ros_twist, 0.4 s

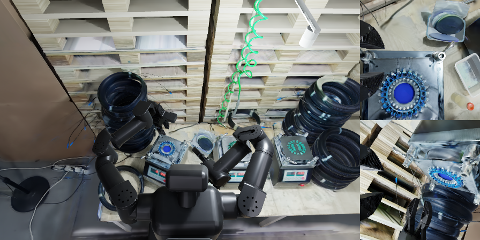R 367 -72 387, 83 47 -31, 3 50 87, 35. L 526 114 361, -3 -22 -97, -90 42 -7, 37. Camera -197 29 1518, 57 -1 -82, -1 -100 0

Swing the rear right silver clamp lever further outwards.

right_twist: {linear: {x: 0.000, y: 0.000, z: 0.000}, angular: {x: 0.00, y: 0.00, z: 0.00}}
right_gripper: {position: 0.036}
left_twist: {linear: {x: -0.002, y: 0.103, z: 0.033}, angular: {x: 0.00, y: -0.01, z: 0.00}}
left_gripper: {position: 0.060}
